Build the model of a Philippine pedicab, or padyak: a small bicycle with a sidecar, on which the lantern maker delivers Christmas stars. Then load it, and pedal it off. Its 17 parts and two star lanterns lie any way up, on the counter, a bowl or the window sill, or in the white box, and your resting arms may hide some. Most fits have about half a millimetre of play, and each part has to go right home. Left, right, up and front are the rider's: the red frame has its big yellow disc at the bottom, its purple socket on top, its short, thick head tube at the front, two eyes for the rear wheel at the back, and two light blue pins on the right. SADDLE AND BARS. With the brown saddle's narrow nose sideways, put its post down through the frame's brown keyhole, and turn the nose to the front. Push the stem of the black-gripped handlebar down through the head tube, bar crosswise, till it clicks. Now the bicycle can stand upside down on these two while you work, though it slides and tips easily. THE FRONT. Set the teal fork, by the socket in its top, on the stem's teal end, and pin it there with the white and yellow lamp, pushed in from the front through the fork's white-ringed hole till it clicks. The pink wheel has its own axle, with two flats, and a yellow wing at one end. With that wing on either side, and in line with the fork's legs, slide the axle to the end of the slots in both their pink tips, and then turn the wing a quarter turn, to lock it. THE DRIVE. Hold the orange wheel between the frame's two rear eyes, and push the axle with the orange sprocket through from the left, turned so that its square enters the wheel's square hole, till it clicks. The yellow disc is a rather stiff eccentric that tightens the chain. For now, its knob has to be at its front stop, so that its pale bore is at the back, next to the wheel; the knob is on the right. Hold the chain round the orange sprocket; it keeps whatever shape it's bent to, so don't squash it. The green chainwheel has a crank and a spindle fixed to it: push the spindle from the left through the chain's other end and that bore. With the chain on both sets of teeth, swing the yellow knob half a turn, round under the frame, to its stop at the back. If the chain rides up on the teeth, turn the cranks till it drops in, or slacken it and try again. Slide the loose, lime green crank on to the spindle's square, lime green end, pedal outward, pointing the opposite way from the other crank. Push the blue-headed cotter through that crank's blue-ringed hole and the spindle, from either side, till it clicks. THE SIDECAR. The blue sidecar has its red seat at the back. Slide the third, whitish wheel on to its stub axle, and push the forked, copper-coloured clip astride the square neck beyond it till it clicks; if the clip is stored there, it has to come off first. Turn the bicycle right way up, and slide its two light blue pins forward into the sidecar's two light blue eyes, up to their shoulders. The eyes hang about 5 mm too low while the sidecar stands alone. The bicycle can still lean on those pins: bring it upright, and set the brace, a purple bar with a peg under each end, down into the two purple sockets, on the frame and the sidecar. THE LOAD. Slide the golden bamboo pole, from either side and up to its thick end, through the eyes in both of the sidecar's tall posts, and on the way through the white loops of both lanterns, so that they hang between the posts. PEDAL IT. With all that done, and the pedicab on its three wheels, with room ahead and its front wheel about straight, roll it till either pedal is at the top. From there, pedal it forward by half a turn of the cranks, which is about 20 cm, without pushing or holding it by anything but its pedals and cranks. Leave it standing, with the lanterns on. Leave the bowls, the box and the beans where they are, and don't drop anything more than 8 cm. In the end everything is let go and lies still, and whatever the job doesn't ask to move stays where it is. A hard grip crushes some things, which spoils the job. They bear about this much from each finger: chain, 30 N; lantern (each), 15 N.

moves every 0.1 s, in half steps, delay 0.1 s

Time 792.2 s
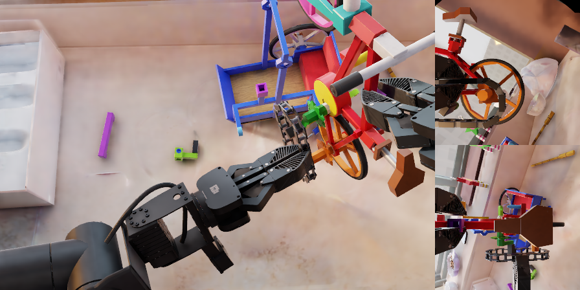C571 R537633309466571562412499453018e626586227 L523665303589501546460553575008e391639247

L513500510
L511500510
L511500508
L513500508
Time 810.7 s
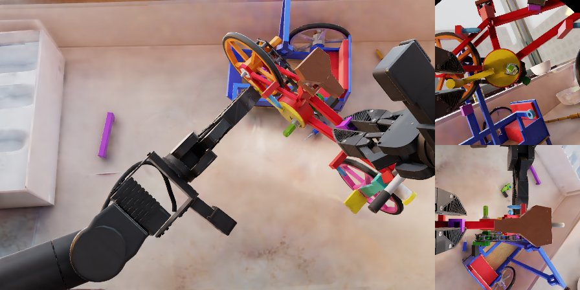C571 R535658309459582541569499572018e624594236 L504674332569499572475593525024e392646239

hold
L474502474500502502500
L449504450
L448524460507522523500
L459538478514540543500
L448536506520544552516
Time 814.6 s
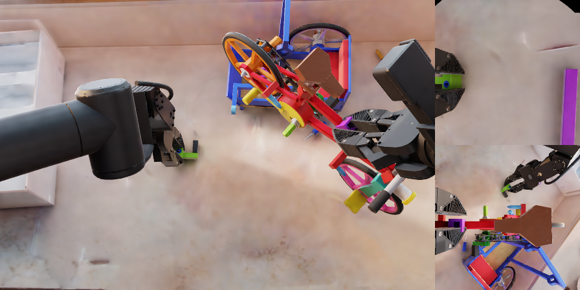C571 R535658309459581541569499572018e624594236 L467726323515599498505502600021e408617275

L500500500500500500479
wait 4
L501466496500496500490
L501430494500490500490
L504444488502464498490
L506478477502440498490
L506500462498442498490
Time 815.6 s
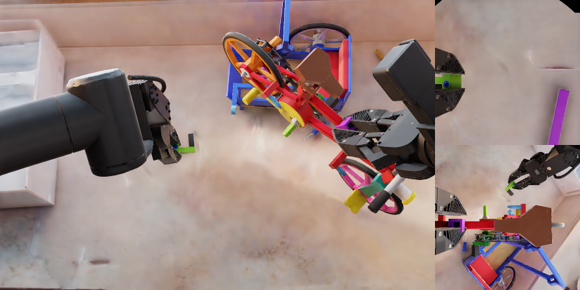C571 R535658309459581541569499572018e624594236 L466718321515599502485500599021e405616274

L507498467498448498490
L504498472498452498490
L508498475498456498490
L508500475500452498490e504548474
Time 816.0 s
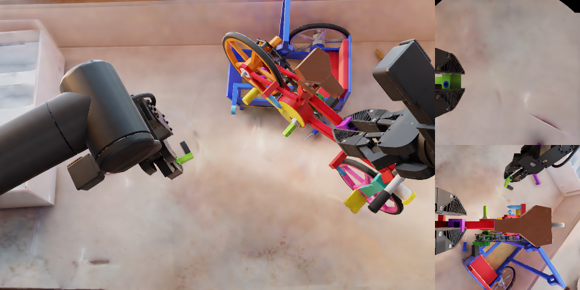C571 R535658309459581541569499572018e624594236 L465717315512599507449500586021e405628269

L508502471499448496490e494536473
L496502471500438498490
L493502465498428500490
L494506457498420500490
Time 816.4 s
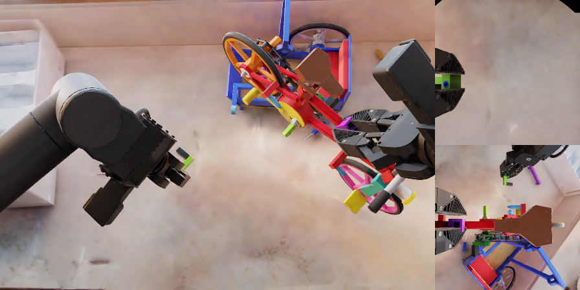C571 R535658309459581541569499572018e624594236 L467717310510599513421500562021e404637262

L493508452498420500490
L498534459496454499490e481528453
L501554478498480498490
L500536490500492500490
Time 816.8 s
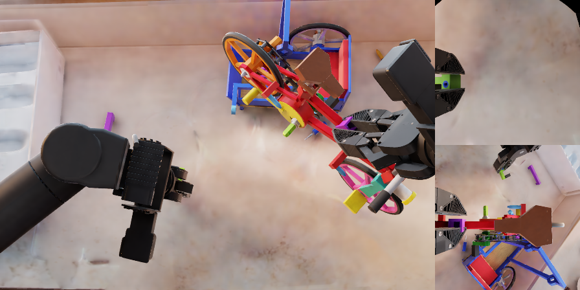C571 R535658309459581541569499572018e624594236 L466723303504599516402500521021e399644252

L499514492
hold
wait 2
L502506498500500502490
L501510496499500506490
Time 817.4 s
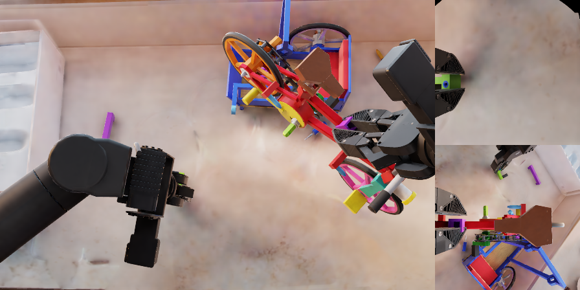C571 R535658309459581541569499572018e624594236 L466725302503599516402500520021e400645250

L501508496
L500506498
L500506502
L500506500
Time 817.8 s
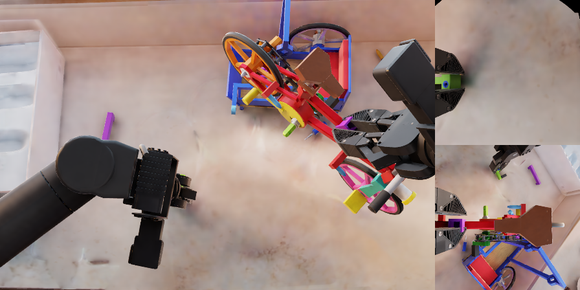C571 R535658309459581541569499572018e624594236 L466726302501599515402498520022e401646251

hold
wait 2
L500502498500500500530
L500502498500500500530
L500502498498502500526
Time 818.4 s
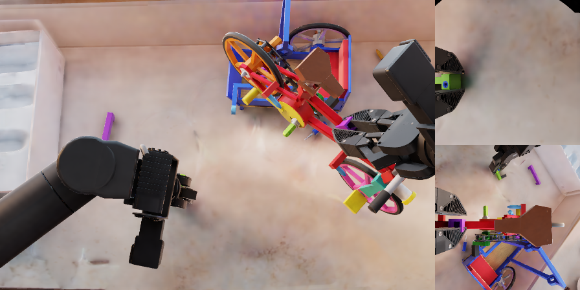C571 R535658309459581541569499572018e624594236 L466727302501599515402498520032e401646251

L500500500500500500511
hold
hold
hold
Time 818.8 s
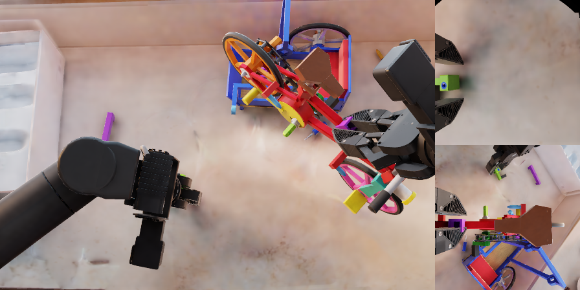C571 R535658309459581541569499572018e624594236 L466727302501599515402498520050e401646251

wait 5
L499466496500506498500
L499432492503514494500
L499446506510532485500
L498480514513550480500
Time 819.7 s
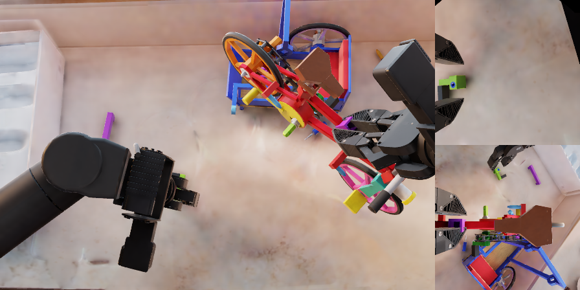C571 R535658309459581541569499572018e624594237 L466719301506598516404501529050e397643250

R479500491 L492494513513550482513
R458500481 L494492511513544484513
R439508476493500495490 L497494508511542483510
R437514478485504490490 L497494508511542483500
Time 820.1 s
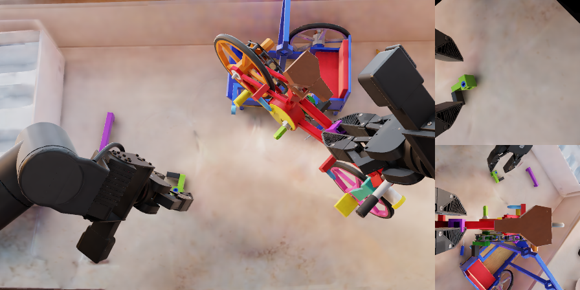C571 R528659306461583540571500571018e620594243 L466718303529594519424510564062e390636248

R432514483484506485490 L495494505510542485500
R433514488484508483490 L498496502510542485500
R431518485482508483490 L497498504511548481500
R433518486482508483490 L496500501511552481500
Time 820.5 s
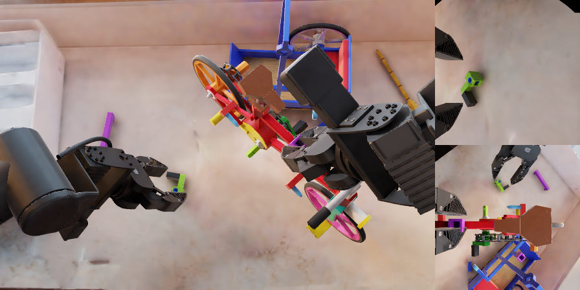C571 R516661303471590532575501566018e609593259 L467716305545588516447512584063e384631246

R435518486482506483490 L491502503513554480500
R435518486482506483490e405470564 L493502505514558478500
R435518486482508483490e398470555 L487506506513556480500
R437516488485508481490 L488504510513554480500
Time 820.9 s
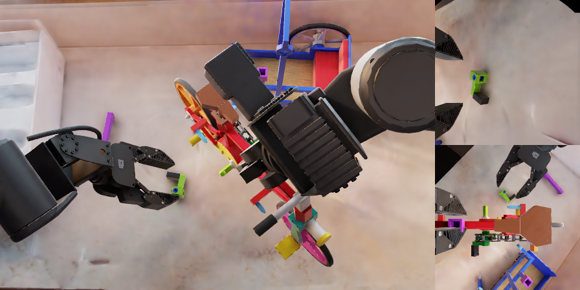C571 R502665299483597520579502561018e591589273 L467715306563578501489507599063e381628244

R464510497492504489490 L493522509508542485500
R490504500 L493542509506528489500
R506500503 L498532502503514494500
L496516499
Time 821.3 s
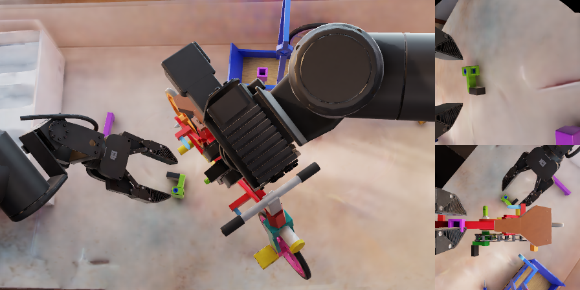C571 R496666298489598515581500558018e580587278 L465720307569571487518500598063e386632248

hold
hold
hold
hold
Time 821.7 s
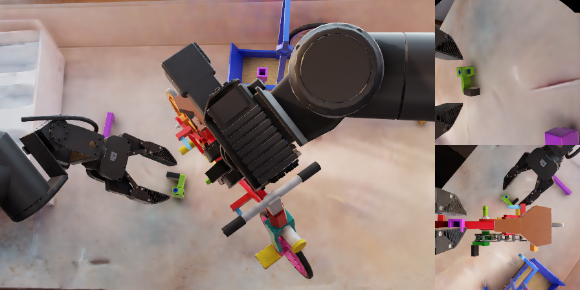C571 R496666298490598515581500559018e580587278 L465720307569571487518500598063e387633248

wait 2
L507510497
L509516495
L509518495500500502500
L505512497
L507510497
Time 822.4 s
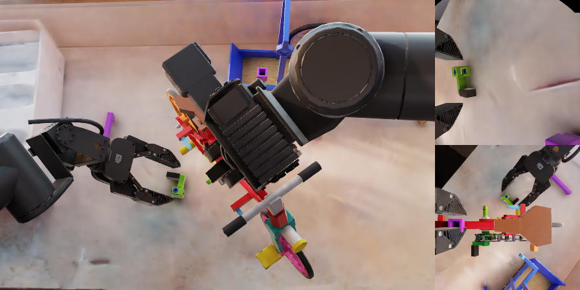C571 R496666298490598515581500559018e580587278 L467722307568572487518500598063e388634249

L509510497
L509512495
L509514497
L507512497
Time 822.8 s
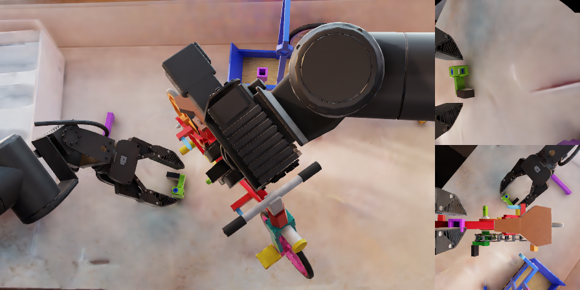C571 R496666298490598515581500559018e580587278 L469724306568572487518500598063e389635249

L504506499500498500460
L500502500500498500460
L500500498500500500460
L498500498500500500460
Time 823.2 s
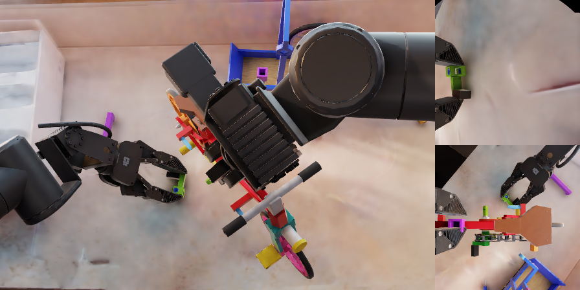C571 R496666298490598515581500559018e580587278 L469725306568572488518500598046e390635249

L498500498500500500460
L498502498500500500460
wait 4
L500462500502496500490
L500426498502494498490
